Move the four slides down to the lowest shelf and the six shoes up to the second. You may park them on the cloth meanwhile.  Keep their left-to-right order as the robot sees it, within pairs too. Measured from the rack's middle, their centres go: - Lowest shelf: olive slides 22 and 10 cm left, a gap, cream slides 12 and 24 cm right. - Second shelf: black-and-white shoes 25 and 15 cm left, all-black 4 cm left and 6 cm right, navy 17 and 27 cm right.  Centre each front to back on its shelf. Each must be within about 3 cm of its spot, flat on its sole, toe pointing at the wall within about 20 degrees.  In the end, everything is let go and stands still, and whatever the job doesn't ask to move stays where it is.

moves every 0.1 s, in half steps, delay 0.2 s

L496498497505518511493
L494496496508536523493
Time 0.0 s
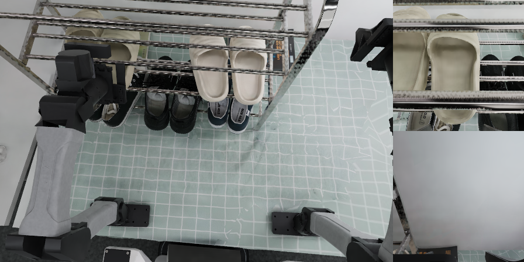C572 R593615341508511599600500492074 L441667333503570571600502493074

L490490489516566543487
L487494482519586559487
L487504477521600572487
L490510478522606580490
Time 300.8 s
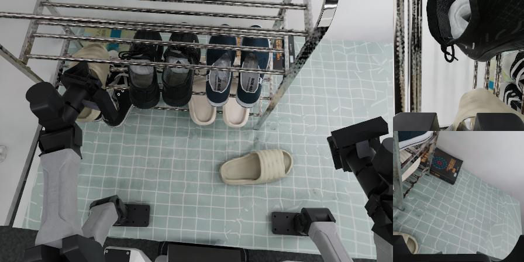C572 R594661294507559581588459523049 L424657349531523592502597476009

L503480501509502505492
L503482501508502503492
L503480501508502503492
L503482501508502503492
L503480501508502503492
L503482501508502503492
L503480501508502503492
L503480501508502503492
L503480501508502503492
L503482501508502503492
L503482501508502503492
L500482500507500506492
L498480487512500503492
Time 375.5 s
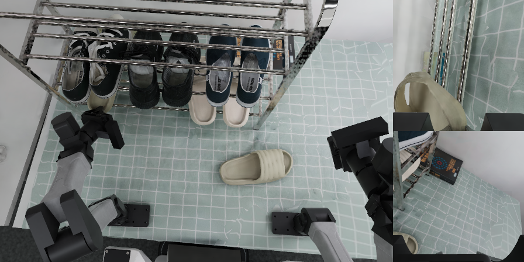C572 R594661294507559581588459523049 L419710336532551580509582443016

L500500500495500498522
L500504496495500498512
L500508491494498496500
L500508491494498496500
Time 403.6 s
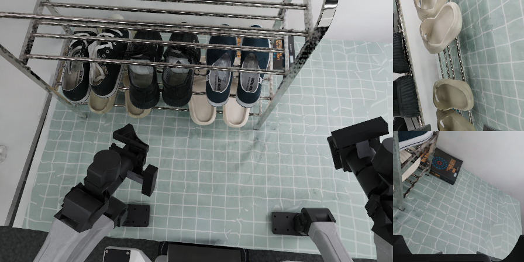C572 R594661294507559581588459523048 L451684304534557575478582448074

L505474496504500494500
L505472496506500493500
L507470497506500493500
L507470497505502491500
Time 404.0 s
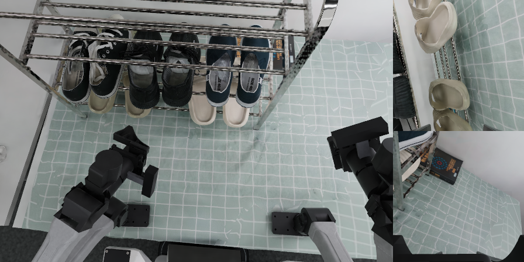C572 R594661294507559581588459523048 L451685303533559574477581446074

L507472497505502491500
L505472497505502491500
L507472497505502491500
L507472497505502491500
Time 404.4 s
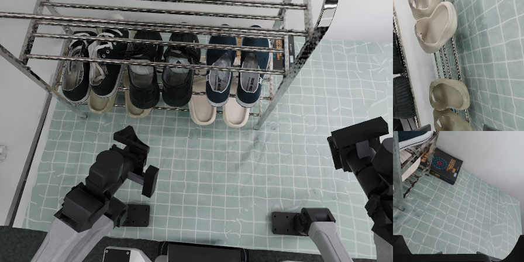C572 R594661294507559581588459523048 L451685303532559574477581446074

L507472497505502491500
L507472497505502491500
L507472497505502491500
L507472497503502492500
L505478497504502494500
L505490497
L505500496
L505500496
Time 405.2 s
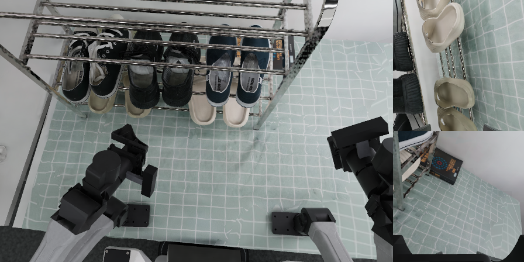C572 R594661294507559581588459523048 L451682303533557575479582447074

L505500496
L505500496
L505500496
L505500496
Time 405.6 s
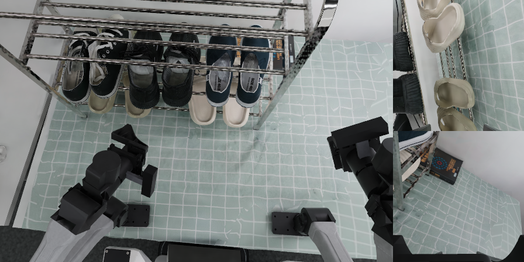C572 R594661294507559581588459523048 L451682303533557575479582447074

L503500496
L503500496
L503500496
L503500496
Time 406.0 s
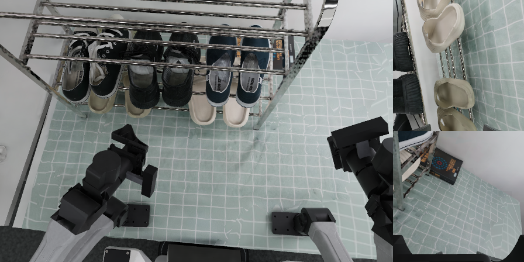C572 R594661294507559581588459523048 L451682303534557575479582447074

L503500496
L503500496
L503500496
L503500496
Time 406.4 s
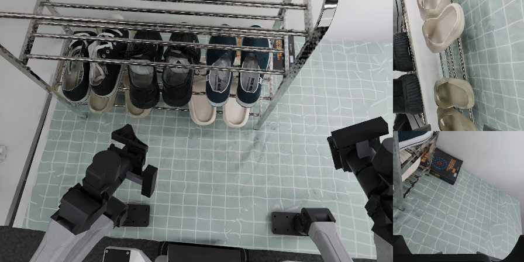C572 R594661294507559581588459523048 L451682303534557575479582447074

L503500496
L503500496
L503500496
L503500496
done
